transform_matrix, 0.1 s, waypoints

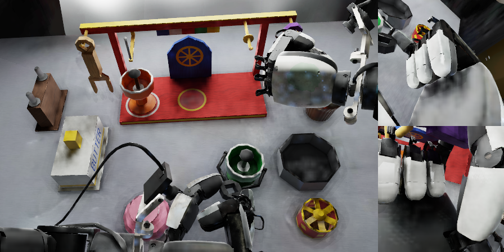R 592 -141 90, 71 0 -70, 1 -100 1, 17, tips 44 94 66, 46 50 72, 27 74 5, 40 74 -9, 51 73 -27. L 348 -18 66, 69 -38 -61, -48 -88 0, 27, tips 36 -99 69, 35 -45 71, 12 -75 5, 24 -76 -10, 38 -77 -26. Camera 168 25 491, 56 3 -82, -2 -100 -5
right matrix: 0.704 0.011 0.710 0.592 0.012 -1.000 0.003 -0.141 0.710 0.007 -0.704 0.090; gripper: 0.017; thumb: 0.044 0.094 0.066; index: 0.046 0.050 0.072; middle: 0.027 0.074 0.005; ring: 0.040 0.074 -0.009; little: 0.051 0.073 -0.027
left matrix: 0.537 -0.482 0.693 0.348 -0.296 -0.876 -0.380 -0.018 0.790 -0.001 -0.613 0.066; gripper: 0.027; thumb: 0.036 -0.099 0.069; index: 0.035 -0.045 0.071; middle: 0.012 -0.075 0.005; ring: 0.024 -0.076 -0.010; little: 0.038 -0.077 -0.026

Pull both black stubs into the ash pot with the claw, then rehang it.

right matrix: 0.700 0.015 0.714 0.592 0.008 -1.000 0.013 -0.141 0.714 -0.003 -0.700 0.090; gripper: 0.000
left matrix: 0.502 -0.466 0.729 0.349 -0.259 -0.885 -0.387 -0.017 0.825 0.006 -0.565 0.047; gripper: 0.007
